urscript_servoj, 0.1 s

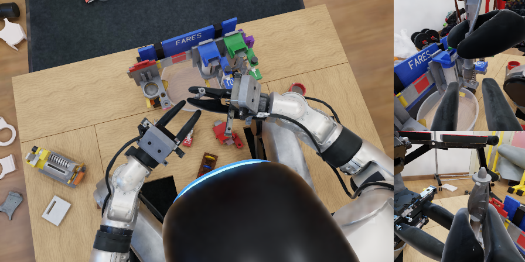R joints -24 -38 17 -15 36 2 28, 288 -33 425, 54 84 -4, 84 -54 7, 10. L joints -27 38 -26 -6 -22 -7 -28, 280 -14 384, 48 -88 -2, -86 -47 -20, 23. Camera 118 34 942, 21 -9 -97, -38 -92 0
servoj([-0.4144, -0.6692, 0.3014, -0.2615, 0.6314, 0.0266, 0.4848]) # right
rq_move(225) # right
servoj([-0.4679, 0.6667, -0.4539, -0.1009, -0.3798, -0.1288, -0.4927]) # left
rq_move(185) # left

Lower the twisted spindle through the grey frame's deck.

rq_move(255) # right
servoj([-0.4426, 0.6939, -0.4329, -0.1213, -0.3954, -0.1447, -0.5051]) # left
rq_move(181) # left
